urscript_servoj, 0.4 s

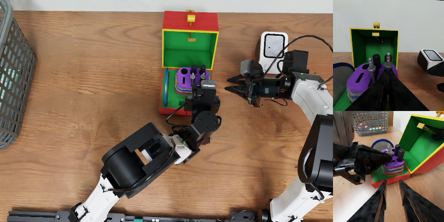R joints -8 109 68 -33 -64 -71, 393 -162 128, 27 87 -42, 95 -30 -1, 26. L joints -50 128 59 64 -47 -5, 411 -79 120, 99 -9 -6, -9 -100 1, 5. Camera 27 26 893, 35 1 -94, 0 -100 -1
servoj([-0.1371, 1.8958, 1.1936, -0.5688, -1.1243, -1.2363]) # right
rq_move(183) # right
servoj([-0.8729, 2.2312, 1.0227, 1.1249, -0.8214, -0.0864]) # left
rq_move(240) # left

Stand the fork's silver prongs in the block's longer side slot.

rq_move(182) # right
servoj([-0.8728, 2.2619, 1.0421, 1.1237, -0.8299, -0.0818]) # left
rq_move(255) # left
